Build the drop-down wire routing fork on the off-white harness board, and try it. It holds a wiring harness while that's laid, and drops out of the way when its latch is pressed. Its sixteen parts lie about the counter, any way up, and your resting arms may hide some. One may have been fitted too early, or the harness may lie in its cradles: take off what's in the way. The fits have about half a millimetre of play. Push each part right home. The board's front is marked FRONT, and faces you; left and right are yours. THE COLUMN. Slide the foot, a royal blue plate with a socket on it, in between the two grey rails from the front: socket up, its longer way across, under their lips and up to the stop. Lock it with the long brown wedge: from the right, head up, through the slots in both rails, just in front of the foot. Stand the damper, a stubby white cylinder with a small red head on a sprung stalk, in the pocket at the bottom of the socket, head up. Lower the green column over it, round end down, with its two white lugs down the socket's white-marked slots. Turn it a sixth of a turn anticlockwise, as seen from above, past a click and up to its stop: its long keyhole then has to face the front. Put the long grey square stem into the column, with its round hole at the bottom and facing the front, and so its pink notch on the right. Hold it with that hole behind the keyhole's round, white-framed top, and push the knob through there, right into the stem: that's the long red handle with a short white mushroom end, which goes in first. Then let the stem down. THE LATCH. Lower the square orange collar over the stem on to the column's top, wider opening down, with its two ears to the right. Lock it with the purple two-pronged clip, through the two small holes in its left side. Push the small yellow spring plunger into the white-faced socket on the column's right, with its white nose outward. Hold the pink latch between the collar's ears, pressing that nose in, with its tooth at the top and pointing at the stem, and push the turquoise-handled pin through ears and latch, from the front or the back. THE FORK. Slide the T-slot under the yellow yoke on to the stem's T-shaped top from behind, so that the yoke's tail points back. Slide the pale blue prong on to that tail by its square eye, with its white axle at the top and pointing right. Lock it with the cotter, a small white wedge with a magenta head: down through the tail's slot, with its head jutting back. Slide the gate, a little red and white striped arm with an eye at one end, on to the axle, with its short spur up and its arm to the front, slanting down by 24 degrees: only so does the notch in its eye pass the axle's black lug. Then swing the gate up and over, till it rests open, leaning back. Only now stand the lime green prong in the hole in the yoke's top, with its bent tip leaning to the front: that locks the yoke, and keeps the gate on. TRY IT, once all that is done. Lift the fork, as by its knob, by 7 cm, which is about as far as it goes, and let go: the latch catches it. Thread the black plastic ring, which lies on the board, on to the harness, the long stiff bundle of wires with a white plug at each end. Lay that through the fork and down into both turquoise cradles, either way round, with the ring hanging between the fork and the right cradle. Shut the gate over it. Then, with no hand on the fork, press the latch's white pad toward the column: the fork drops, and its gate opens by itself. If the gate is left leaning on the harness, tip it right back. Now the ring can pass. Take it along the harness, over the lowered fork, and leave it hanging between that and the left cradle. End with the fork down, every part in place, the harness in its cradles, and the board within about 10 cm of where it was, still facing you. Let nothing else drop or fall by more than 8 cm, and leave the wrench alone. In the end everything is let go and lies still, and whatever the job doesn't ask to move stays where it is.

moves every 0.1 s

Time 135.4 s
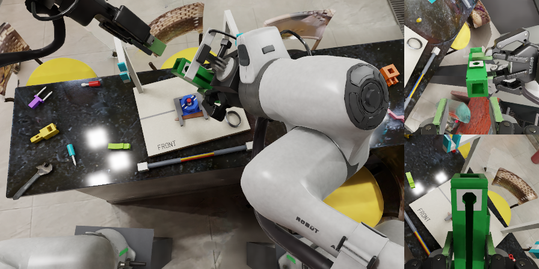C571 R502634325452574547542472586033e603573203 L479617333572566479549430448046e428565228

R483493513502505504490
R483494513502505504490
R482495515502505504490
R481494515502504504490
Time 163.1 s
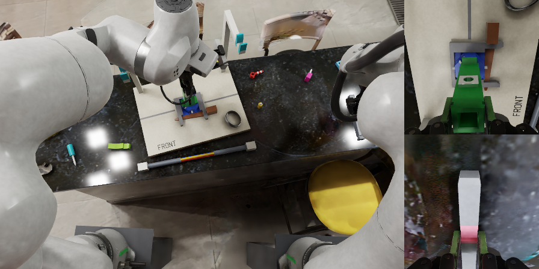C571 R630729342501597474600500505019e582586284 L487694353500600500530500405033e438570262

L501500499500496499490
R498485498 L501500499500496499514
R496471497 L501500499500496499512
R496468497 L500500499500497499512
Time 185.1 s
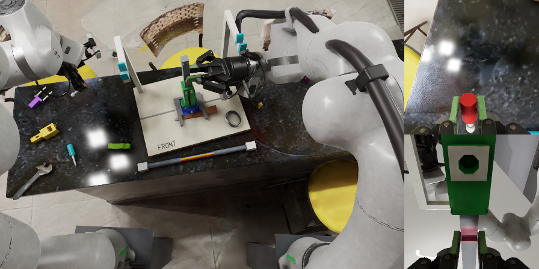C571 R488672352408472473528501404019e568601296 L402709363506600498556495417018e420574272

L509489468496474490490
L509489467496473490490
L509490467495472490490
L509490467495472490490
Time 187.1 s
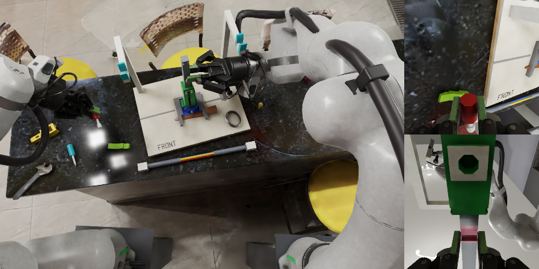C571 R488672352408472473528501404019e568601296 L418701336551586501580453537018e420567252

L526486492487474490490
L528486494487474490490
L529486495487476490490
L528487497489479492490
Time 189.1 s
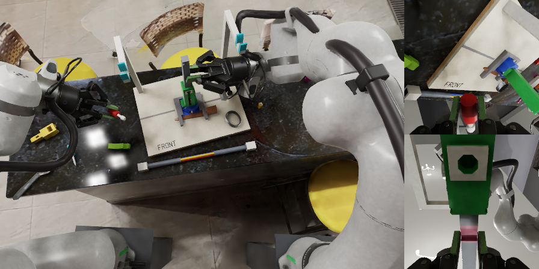C571 R488672352408472473528501404019e568601296 L434695335564576507542457580018e422566246

hold
hold
hold
L508498501496493498490
L517496502491487495490
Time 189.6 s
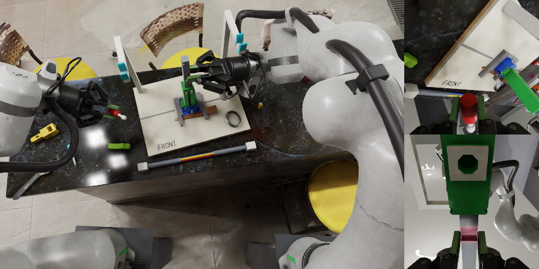C571 R488672352408472473528501404019e568601296 L435695335565576508538459583018e422566245

L525495502488483493490
L528494501486481493490
L528494501485480493490
L527493500485480493490
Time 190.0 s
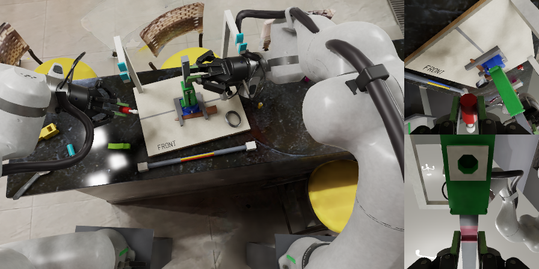C571 R488672352408472473528501404019e568601296 L444693336570571510518469593018e423566244

L525494500485479493490
L525494500485479493490
L524495500485479493490
L523496500484480494490
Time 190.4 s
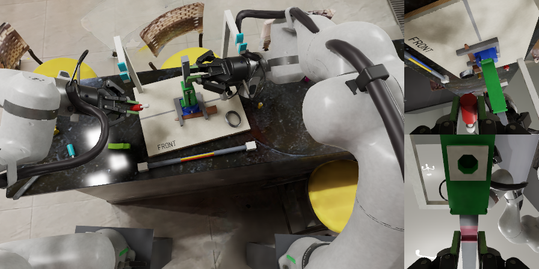C571 R488672352408472473528501404019e568601296 L453690336574566514495485599018e425565242

L522497500484480494490
L521498500484480494490
L521499500484480494490
L520500500484480495490
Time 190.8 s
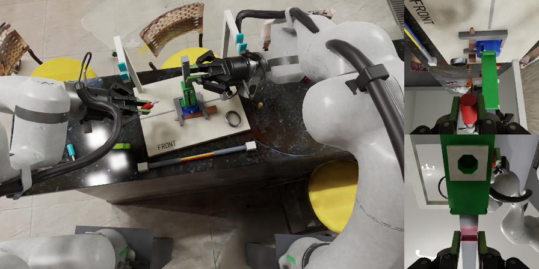C571 R488672352408472473528501404019e568601296 L461689336577561518474504597018e426565240

L519501500484480495490
L519501499484480495490
L519501499483480495490
L519502498483480495490
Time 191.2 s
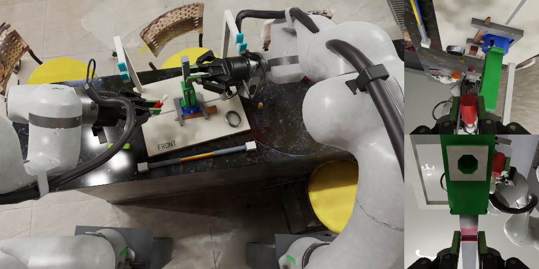C571 R488672352408472473528501404019e568601296 L469688335579557523457524587018e427565238

L518502497483480495490
L518502497483481495490
L517502496483481494490
L517503496484481494490
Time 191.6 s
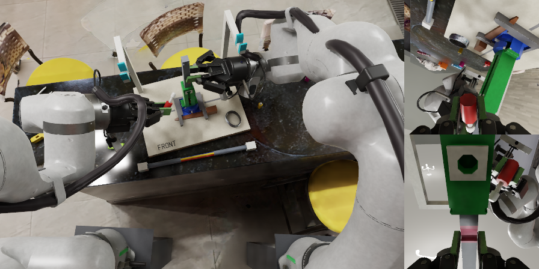C571 R488672352408472473528501404019e568601296 L476687334580554528445544571018e428565236

L516504495484482494490
L515504494484483495490
L513504495486484496490
L512504495487485496490
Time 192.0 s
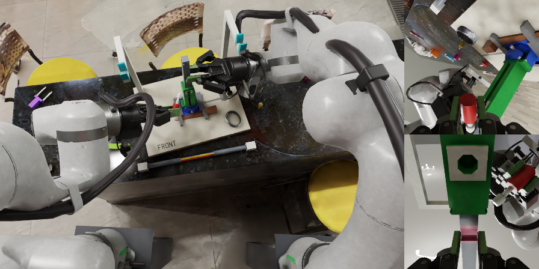C571 R488672352408472473528501404019e568601296 L482688333579551533439559553018e429565234

L511504495487486496490
L510504495487487496490
L510504496488487496490
L510504496488487496490
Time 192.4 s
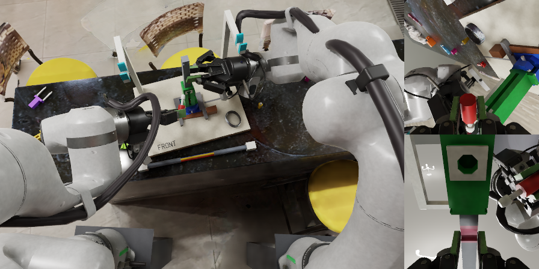C571 R488672352408472473528501404019e568601296 L486688331578549538439570536018e429565233

L510505496488487496490
L509505496488488496490
L509505497488488496490
L509505498488487496490
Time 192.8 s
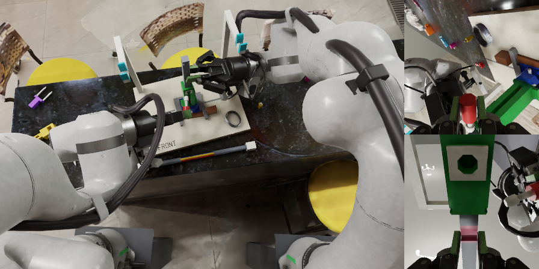C571 R488672352408472473528501404019e568601296 L489688330577548542441579519018e430565232

L509505498487487495490
L509506498487488495490
L508506498487488495490
L507507499487488495490
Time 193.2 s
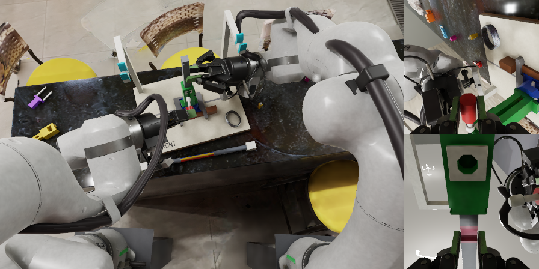C571 R488672352408472473528501404019e568601296 L493688330576546546447585502018e430565232

L508510503488489496490
L509512506490491497490
L508512507492493499490
L505512510494496501490
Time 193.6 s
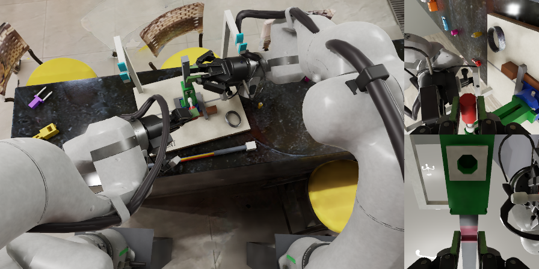C571 R488672352408472473528501404019e568601296 L495688331575545549453588490018e431565233

L503511512496498502490
L501511513497499503490
L499511515497500503490
L497511516498500503490
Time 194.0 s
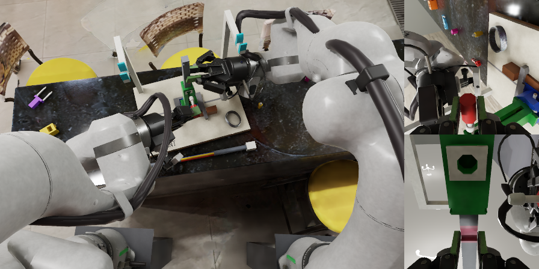C571 R488672352408472473528501404019e568601296 L496689332575545549454588489018e431565235

L496510515498500503490
L495510513498500503490
L496510510498500503490
L497510508498500503490
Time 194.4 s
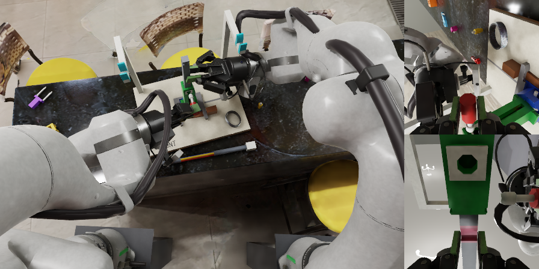C571 R488672352408472473528501404019e568601296 L495689334574545550455588488018e431565237

L497509507498501504490
L497509507499501504490
L497508506499500503490
L498506505
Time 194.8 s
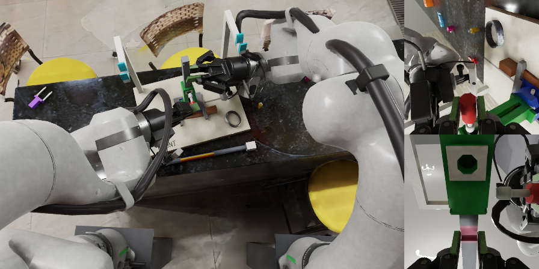C571 R488672352408472473528501404019e568601296 L495690336573547549453587487018e432565239

L499504502
hold
hold
hold
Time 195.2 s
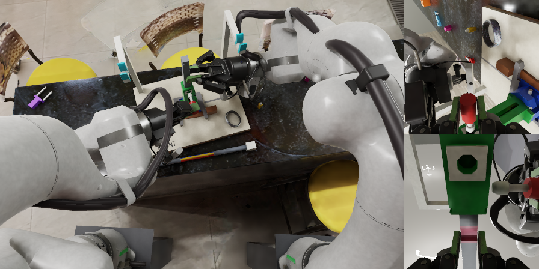C571 R488672352408472473528501404019e568601296 L494692336573548549452587486018e432566241

hold
hold
hold
hold
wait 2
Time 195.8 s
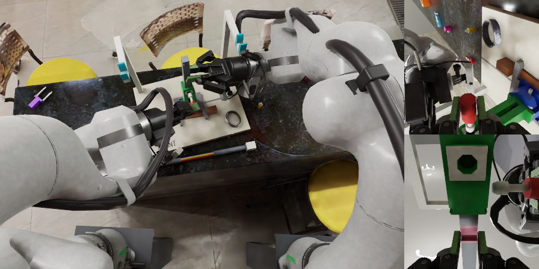C571 R488672352408472473528501404019e568601296 L494691336573548549452587487018e432566241

hold
L499498500
L499498501
L499498501
L498499502
L498499502
L498499503
L498499503
L499499503
L499499503
L499499504
L499499505
L499500506
L499500506
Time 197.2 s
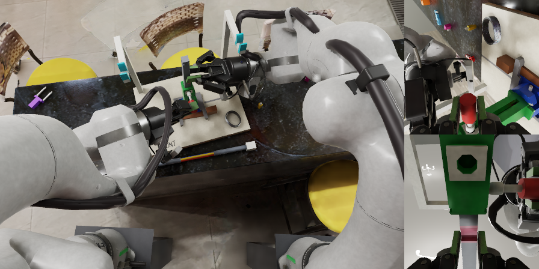C571 R488672352408472473528501404019e568601296 L494691337573548549452587487018e432566241

L499500507
L500501507
L499501508
L499501510
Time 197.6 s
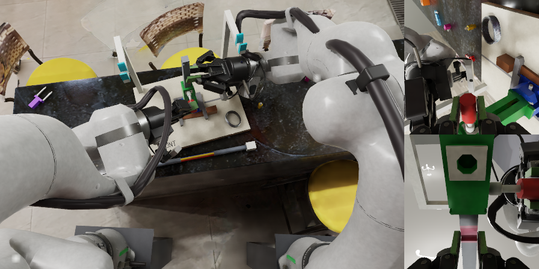C571 R489672352408472473528501404019e568601296 L493691337573548549451586488018e432566241

L498501512
L499501512
L499501512
L499501512
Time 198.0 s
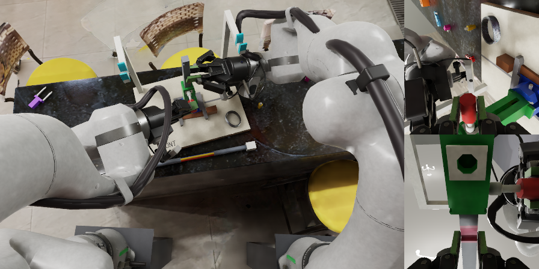C571 R489672352408472473528501404019e568601296 L493691337573548548451586488018e432566241

L499501512
L499501512
L498501512
R499500498 L498500510
L498500507
